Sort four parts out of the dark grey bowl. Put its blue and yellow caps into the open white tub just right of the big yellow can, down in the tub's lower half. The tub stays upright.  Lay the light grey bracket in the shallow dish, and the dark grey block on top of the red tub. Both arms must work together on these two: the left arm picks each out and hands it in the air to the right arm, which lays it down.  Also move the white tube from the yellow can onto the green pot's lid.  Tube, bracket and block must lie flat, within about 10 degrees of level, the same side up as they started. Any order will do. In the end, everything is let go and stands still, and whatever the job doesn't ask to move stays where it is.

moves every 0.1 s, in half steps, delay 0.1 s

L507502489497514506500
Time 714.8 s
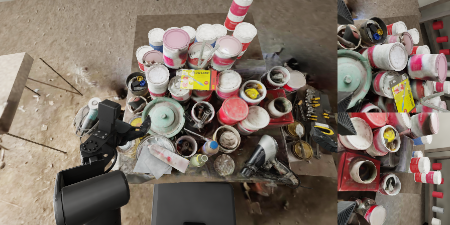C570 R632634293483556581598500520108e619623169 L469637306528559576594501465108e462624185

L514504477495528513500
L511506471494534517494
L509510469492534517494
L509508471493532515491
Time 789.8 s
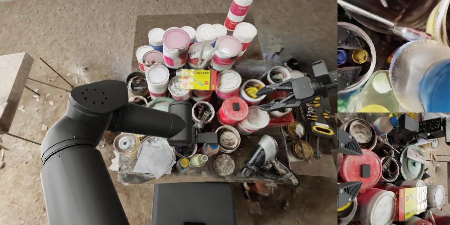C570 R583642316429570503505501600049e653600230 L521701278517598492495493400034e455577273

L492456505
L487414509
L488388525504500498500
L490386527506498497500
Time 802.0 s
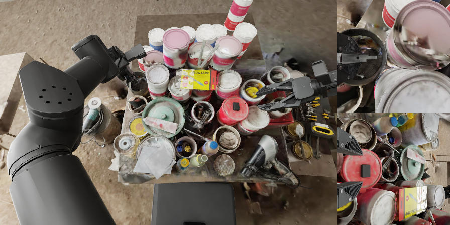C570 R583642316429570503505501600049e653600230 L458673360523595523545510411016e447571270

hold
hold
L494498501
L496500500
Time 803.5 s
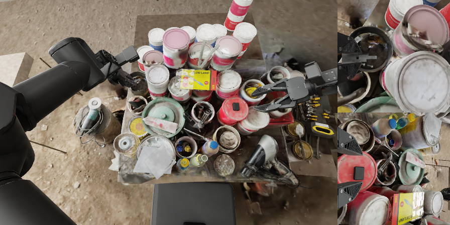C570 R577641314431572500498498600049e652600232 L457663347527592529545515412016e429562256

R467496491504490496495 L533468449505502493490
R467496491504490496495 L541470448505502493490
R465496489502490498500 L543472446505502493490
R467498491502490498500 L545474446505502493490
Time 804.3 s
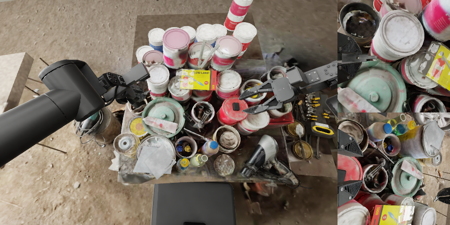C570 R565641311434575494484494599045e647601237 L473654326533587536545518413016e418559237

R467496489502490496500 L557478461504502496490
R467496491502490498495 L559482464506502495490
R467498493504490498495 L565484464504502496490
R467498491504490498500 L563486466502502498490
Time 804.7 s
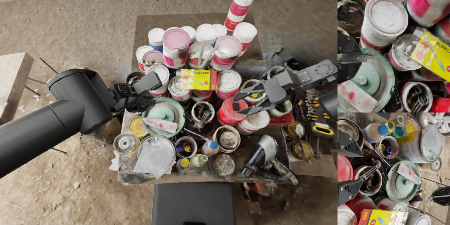C570 R559640309437577491478493597042e645601240 L484650319536585538545520413016e417559235

R467496489504490498500 L565488468504502498490
R467496489504488498500 L570488471
R467498491502490496500 L569492469502502496490
R467498493502490496500 L572492471
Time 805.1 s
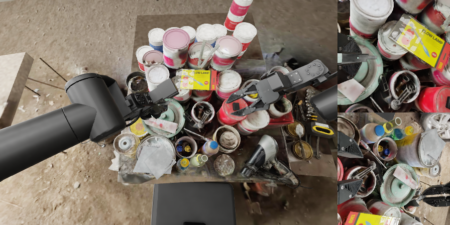C570 R553640307439578488470491595041e642601243 L497648313537584540546521414016e418558238

R467498491504490498500 L571496469
R467498491504490498500 L573494469502504498490
R467498491504490498494 L571494469
R467496491504490498494 L571494467502502498490
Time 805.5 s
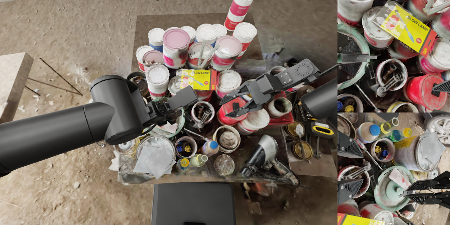C570 R547639306441580486464490593040e638601246 L510647307538583541546522414016e422558245

R471498493502490496500 L566494472
R479498494502494498500 L546498480
R484498498502494498500 L537498485502502496490
R486500495 L535496487
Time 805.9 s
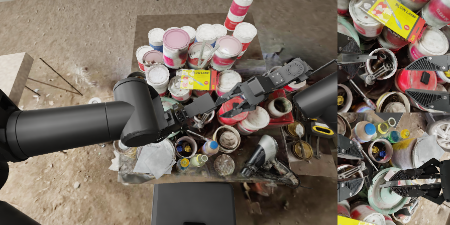C570 R543639304444581484459489591036e635601248 L520646304539581543546523414016e426558252

R484498496502496500500 L536498481e518496524
R486500497502496500500 L531498487
R488498497e499488510 L523498490
R490498497502496498500e501488510 L519498492
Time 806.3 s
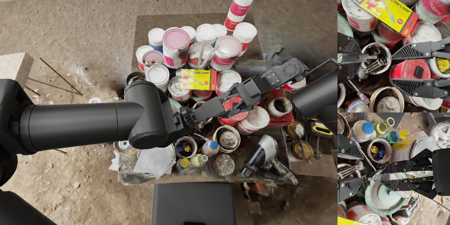C570 R540639304444581484457488590035e634600250 L525645301540581542546522414016e428557255

R496500500 L518498494
R494500499 L518498494
R494500499 L515498493
R494500499 L515498493502502498490
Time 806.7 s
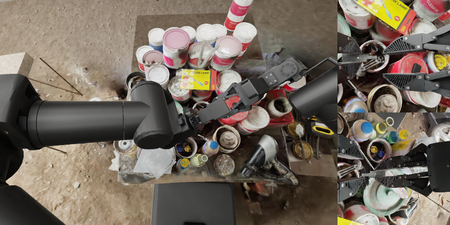C570 R539639304445582484456488589035e634599251 L528645300540581542546523414016e430557257

R494500499500498500500 L514500495
R496500498 L510502495
L506502497
hold
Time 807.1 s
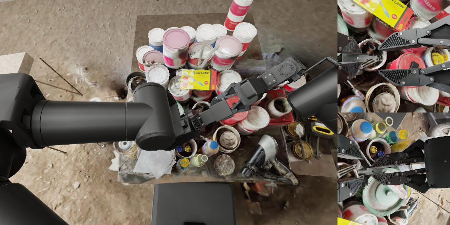C570 R539638303445582483455488589035e634599251 L529645300541580543545523414016e431558258

hold
hold
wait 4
R492510497
R486520495
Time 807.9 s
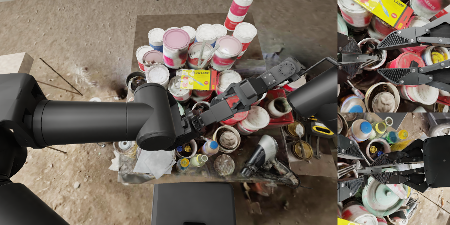C570 R538639303446582483455488589035e633599251 L530645300541581543545523414016e431558258

R487518495
R491516495
R492514497
R491516495
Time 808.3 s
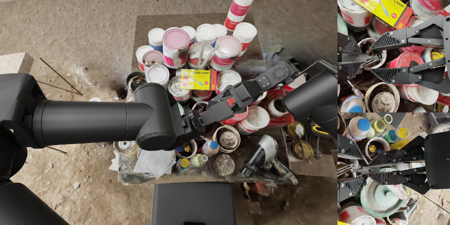C570 R536642303446582483455488589035e632600251 L530645300541581543545523414016e431558258

R494514497
R492512497
R492512497
R492512497
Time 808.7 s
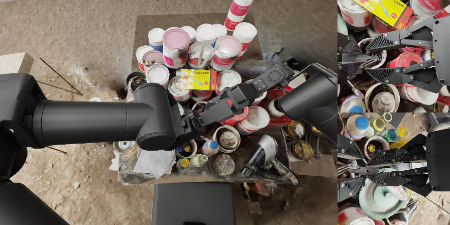C570 R534644302446582483455488589035e631601251 L530645300541581543545523414016e431558258

R496508498500500500472
R498504498502500500472
R500502500502500500479
R500500498500500500493
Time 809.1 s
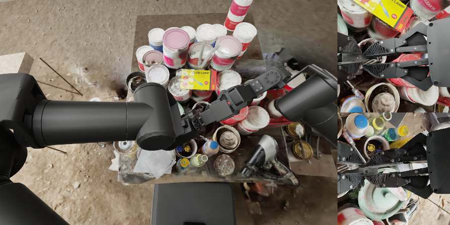C570 R534645302446582484455488588016e631601251 L530645300541580543545523414016e431558258

R500500498500500500493
R500500498500500500493
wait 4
L500498498500500500516
L500498498500500500516
L500500500500500500513
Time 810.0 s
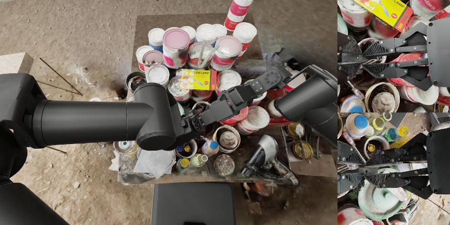C570 R534645302446583484455488588016e631601251 L530645299541581542545522413026e431558258

L496500504500498500505
L496500504
L496500504
L496500504
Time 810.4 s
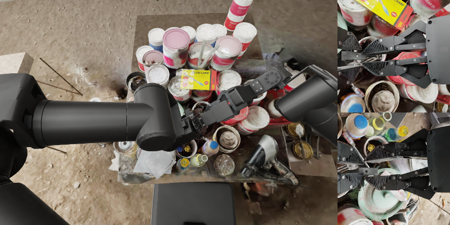C570 R534645302446583484455488588016e632601250 L530645299541581542545522413030e430557257

R512486501498502500490 L484488498
R524472502498504500490 L473476490
R538478480498514504490 L457470494
R544494458499524506490 L448470503
R532508461496518504490 L461480508
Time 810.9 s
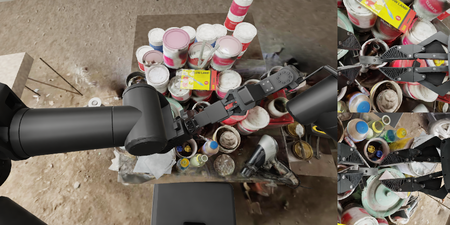C570 R540641298442581489464488593016e637602246 L523640297541581542545521413030e425556250

R530510457494516505490 L455484512
R536508450495524507490 L439484514
R536512450494522505490 L439486518
R535512446494522505490 L471492509
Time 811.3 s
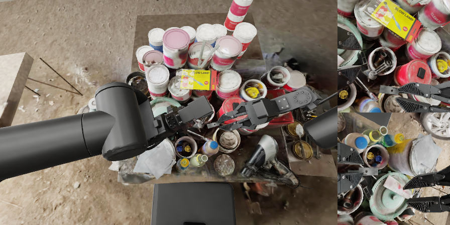C570 R546643290438579494478490597016e646605233 L513638299542581542545522414030e419556241

R539512444495526507490 L492498503
R535512448494520505490
R535514446494520505490
R539512444495526507490
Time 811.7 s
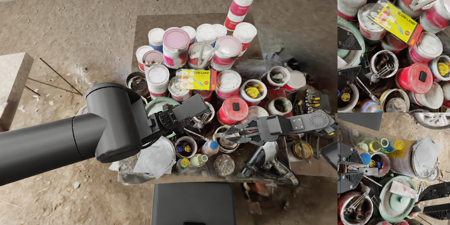C570 R553645281435576503495491599016e653605218 L512637300541580543546522414030e418557238

R535514446494522505490
R535518448494522505490
R539522444495526507490e516488390
R532520451494518505490e510490409
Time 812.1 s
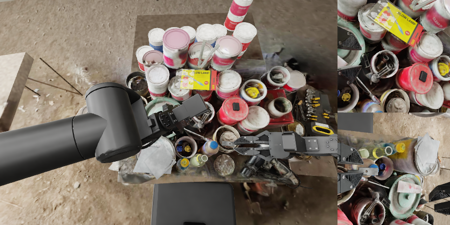C570 R560648271433573513513494599016e658604200 L512637300541581543546522414030e418556238

R530528451492518505490
R534536455494522505490
R524532460494514503490
R519540464494510503490
